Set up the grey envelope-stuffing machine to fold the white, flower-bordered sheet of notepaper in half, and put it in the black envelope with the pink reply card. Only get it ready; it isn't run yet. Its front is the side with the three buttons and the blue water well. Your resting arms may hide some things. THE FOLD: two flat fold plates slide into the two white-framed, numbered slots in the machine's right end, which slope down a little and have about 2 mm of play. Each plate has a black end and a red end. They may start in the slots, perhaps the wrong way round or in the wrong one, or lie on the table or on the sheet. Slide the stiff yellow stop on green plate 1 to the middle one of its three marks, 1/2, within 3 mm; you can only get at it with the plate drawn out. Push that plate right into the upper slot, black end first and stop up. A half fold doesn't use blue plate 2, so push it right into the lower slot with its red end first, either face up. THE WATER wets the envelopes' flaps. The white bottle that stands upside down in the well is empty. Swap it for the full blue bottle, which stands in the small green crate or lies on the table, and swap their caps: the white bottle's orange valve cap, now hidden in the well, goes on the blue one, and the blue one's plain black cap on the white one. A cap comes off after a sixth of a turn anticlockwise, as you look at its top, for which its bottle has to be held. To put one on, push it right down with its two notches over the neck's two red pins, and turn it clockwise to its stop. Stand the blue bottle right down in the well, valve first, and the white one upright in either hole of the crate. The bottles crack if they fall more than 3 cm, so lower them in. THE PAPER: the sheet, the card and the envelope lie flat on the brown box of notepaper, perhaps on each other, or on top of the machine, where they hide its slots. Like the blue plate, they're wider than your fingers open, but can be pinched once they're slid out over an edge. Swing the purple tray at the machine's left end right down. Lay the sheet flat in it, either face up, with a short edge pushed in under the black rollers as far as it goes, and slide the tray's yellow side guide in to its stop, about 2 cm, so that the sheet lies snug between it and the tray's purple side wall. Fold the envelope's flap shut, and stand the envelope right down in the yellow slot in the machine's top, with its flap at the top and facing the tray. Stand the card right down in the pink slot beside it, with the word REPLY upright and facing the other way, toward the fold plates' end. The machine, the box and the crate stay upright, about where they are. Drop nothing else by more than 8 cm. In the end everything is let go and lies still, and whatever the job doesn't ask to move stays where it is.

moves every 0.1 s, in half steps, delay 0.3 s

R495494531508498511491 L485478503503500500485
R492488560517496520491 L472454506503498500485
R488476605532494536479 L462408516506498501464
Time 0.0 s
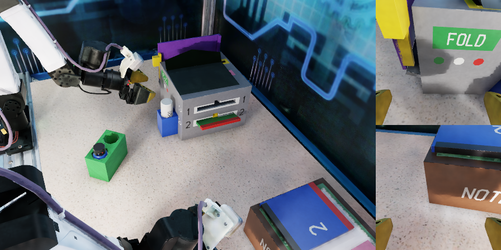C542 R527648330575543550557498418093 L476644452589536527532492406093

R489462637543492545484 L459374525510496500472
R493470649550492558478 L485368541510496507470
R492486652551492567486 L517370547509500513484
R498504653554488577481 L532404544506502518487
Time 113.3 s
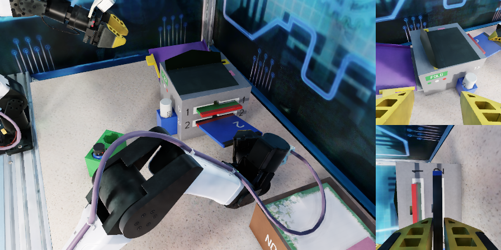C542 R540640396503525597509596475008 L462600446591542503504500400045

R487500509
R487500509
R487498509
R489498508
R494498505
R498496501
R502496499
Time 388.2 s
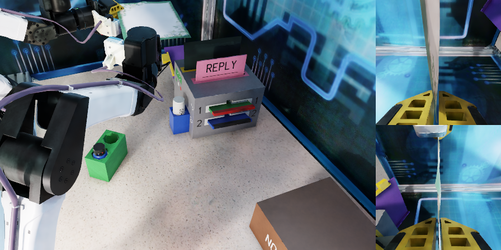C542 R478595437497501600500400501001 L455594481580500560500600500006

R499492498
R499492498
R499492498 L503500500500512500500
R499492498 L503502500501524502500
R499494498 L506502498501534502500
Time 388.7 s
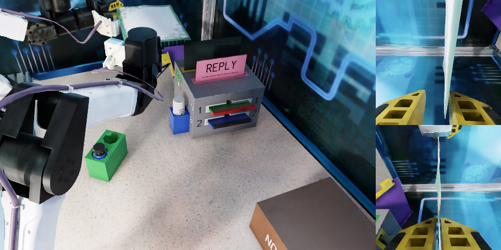C542 R478596437497503600501400503001 L455594481580500560500600500021

R499492498 L508502494501540502500
R500494500 L514502485500546503500
R500494500 L517502483500550503500
R500494500 L517498480500550503500
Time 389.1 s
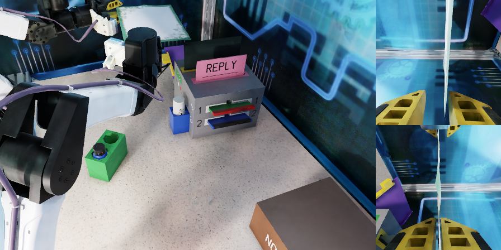C542 R478596437497503600501400503001 L454594483585499553501600501021

R500494500 L517490480501550502500
R500494500 L515486479500538500500
R500494500 L513486481500528500500
R500494500 L510490483498518501500
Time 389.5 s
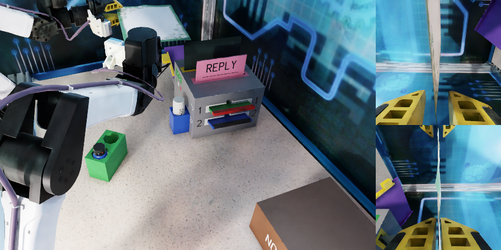C542 R478596437497503600501400503001 L455596483594500535500600500021

R500494500 L507494492497510502500
R500496500 L504496499495506504479
L504498502495504504479
L502502503495502504493
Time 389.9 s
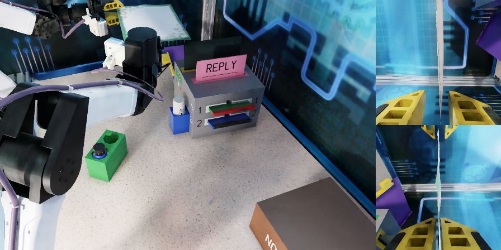C542 R478595437497502600501400502001 L456594480597498526501600502021

R500508500 L502506503
R500510500 L500510503
R500510500 L500508503
R499510498 L500508503
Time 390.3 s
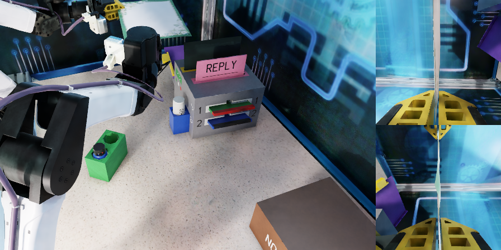C542 R478594437497500600499400500001 L456593480597498524502600501001

R499510498 L498508501
R499508498 L498506501
R497506500 L498504501
R497506500
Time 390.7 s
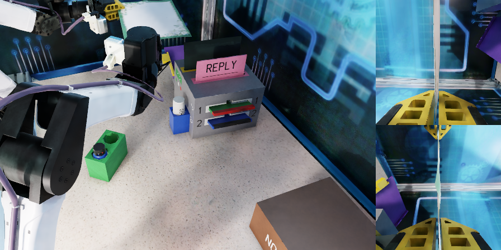C542 R478594437498500600500400500001 L456593480597499524500600500002

R497504500
hold
hold
hold
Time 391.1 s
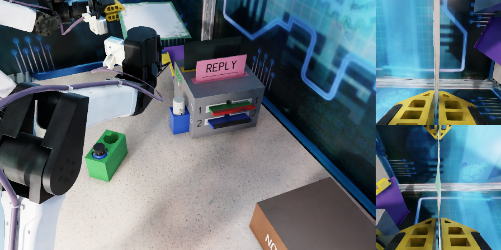C542 R478595437497501600500400501001 L456594480597500524500600499002

hold
R500502500500500500530
R500502500500500500530
R500500500500500500520
R500494500
R503492500
R503492500
R503492473 L503500498
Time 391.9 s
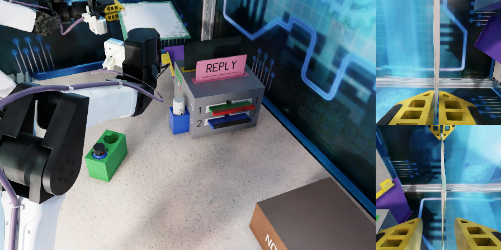C542 R478596436497503600501400503030 L456594480597500524500600500002

R503492446
R499486421 L512500523
R506462406508500497500 L520496555499498498499
R507470425497506517500 L530490585503494498499
R503472450490510534500 L533476595510496497499
